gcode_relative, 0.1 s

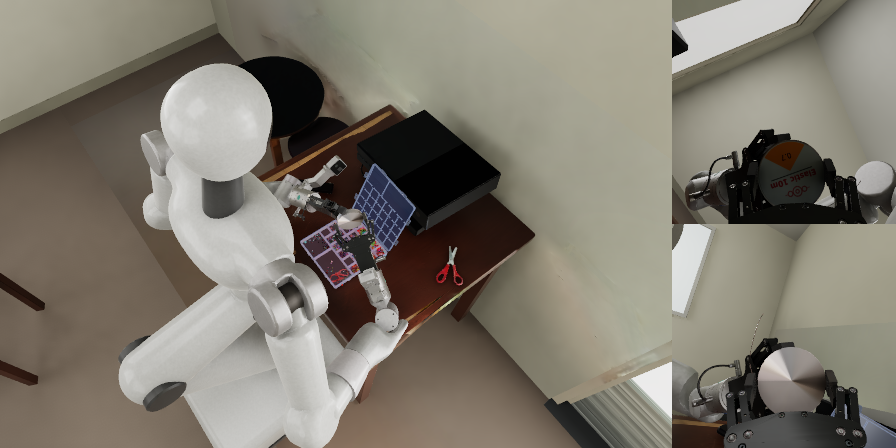R 277 -64 237, 18 85 50, 88 -37 31, 70. L 283 -43 239, 19 -89 42, -40 32 86, 66. Camera -122 -534 1284, 30 41 -86, 80 -60 0

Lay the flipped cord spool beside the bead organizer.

T1 G91 G1 X-4.6 Y-4.8 Z10.7 A-0.2 B-0.1 C0.1 S70.6
T2 G91 G1 X0.1 Y0.0 Z-0.4 A0.0 B0.0 C0.0 S51.3
